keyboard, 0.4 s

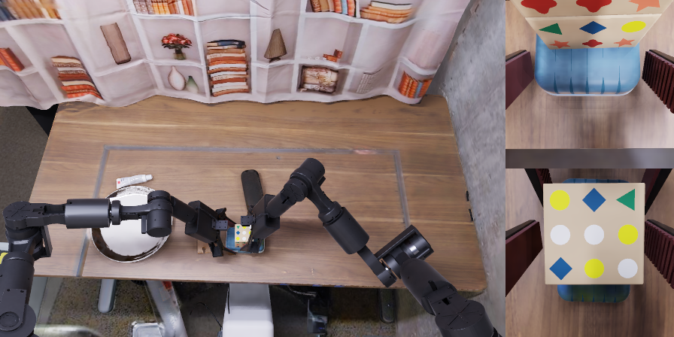R -13 1268 436, -35 94 0, 1 0 100, 76. L -47 1314 441, 50 87 -1, -3 1 -100, 84. Camera 1340, 1 88 47, 100 -1 0

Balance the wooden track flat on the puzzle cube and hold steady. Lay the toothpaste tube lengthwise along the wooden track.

R> d2 r8 L> z2
